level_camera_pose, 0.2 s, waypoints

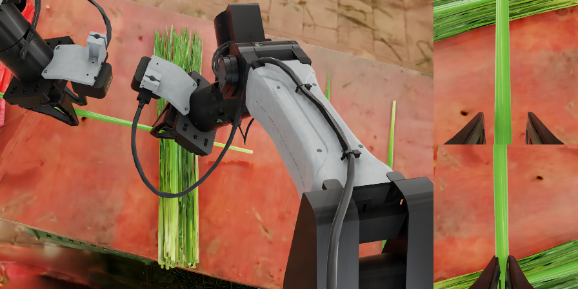R -9 578 353, -62 77 11, 20 2 98, 8. L -131 572 375, 44 89 -10, -18 -2 -98, 34. Camera 718, 11 86 50, 99 -13 0
R498645338438577511520502598008 L467643344544589490482498402034

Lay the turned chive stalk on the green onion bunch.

R498645338438577511520502598004 L467639344544590495482503402034
